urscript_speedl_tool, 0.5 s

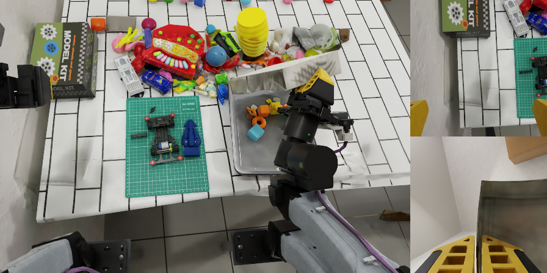R 252 393 304, 30 -39 87, -25 85 46, 2. L -296 390 241, -5 88 47, 100 1 9, 93. Camera 695, 7 92 39, 100 -8 0

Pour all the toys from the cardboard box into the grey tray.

speedl(in_tool([-0.188, -0.028, -0.123, -0.38, -0.80, -0.50]), a=5) # right
rq_move(252) # right
speedl(in_tool([0.000, 0.000, 0.000, 0.00, 0.00, 0.00]), a=5) # left
rq_move(0) # left
